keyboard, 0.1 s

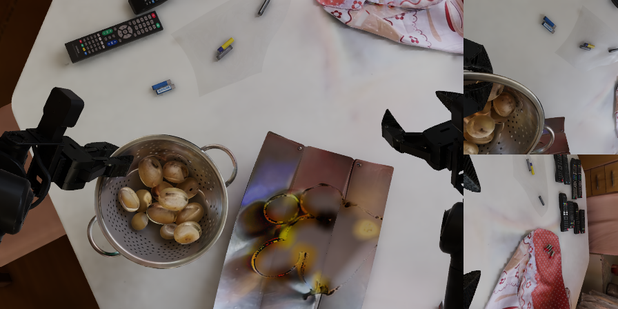R 318 1000 331, -28 59 76, 94 0 35, 95. L -193 1032 226, 54 81 23, 72 -30 -63, 11. Camera 1210, 0 98 22, 100 0 0

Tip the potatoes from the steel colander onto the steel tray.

L> d14 r5 s2 i1 e2 x11
